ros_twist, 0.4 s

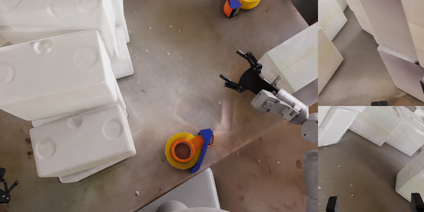R 432 -223 236, 80 58 -17, 54 -58 61, 71. L 264 414 247, 88 -35 -33, -45 -83 -32, 0. Camera 190 29 997, 22 -4 -98, -19 -98 0

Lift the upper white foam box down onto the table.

right_twist: {linear: {x: -0.101, y: 0.248, z: 0.000}, angular: {x: -0.32, y: -0.94, z: 0.45}}
right_gripper: {position: 0.071}
left_twist: {linear: {x: 0.001, y: -0.019, z: -0.019}, angular: {x: 0.49, y: -0.63, z: -0.16}}
left_gripper: {position: 0.000}
